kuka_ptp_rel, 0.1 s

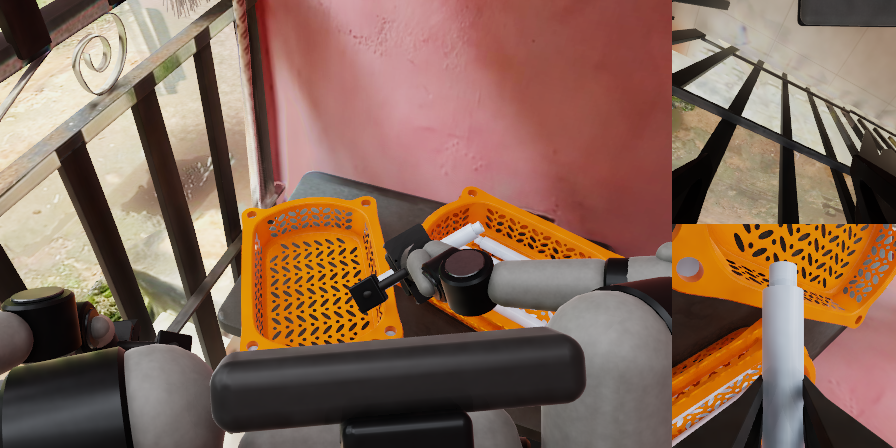R joints -52 54 -78 -121 -36 42 -40, 464 -112 199, 57 6 -82, 72 44 53, 22. L joints -70 94 -89 -132 -3 28 -55, 267 299 224, -1 0 -100, -100 -1 1, 88. Camera -153 41 948, 70 -5 -72, -8 -100 -1

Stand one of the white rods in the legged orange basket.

R: PTP_REL {A1 -2.52, A2 -3.29, A3 -4.68, A4 0.74, A5 -5.56, A6 0.83, A7 -2.06}
R: GRIP(0.0)
L: PTP_REL {A1 0.00, A2 0.04, A3 0.00, A4 0.04, A5 -0.01, A6 -0.10, A7 -0.01}
